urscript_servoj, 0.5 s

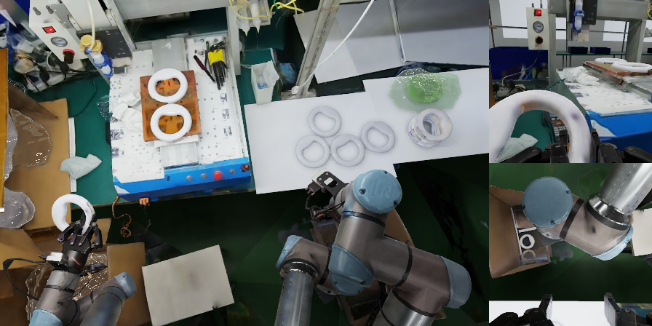R joints 40 -139 109 -59 -90 -27, 178 -309 372, 0 1 -100, 38 93 0, 60. L joints 93 -68 137 -227 -127 -167, 535 306 203, 77 -56 -31, -58 -81 3, 27. Camera 197 -60 1220, 24 -14 -96, -49 -87 0
servoj([0.7032, -2.4253, 1.8988, -1.0328, -1.5700, -0.4711]) # right
rq_move(80) # right
servoj([1.6152, -1.1914, 2.3934, -3.9553, -2.2083, -2.9192]) # left
rq_move(176) # left

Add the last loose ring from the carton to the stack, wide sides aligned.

rq_move(81) # right
servoj([1.6227, -1.2626, 2.5339, -4.0699, -2.2586, -2.9076]) # left
rq_move(255) # left
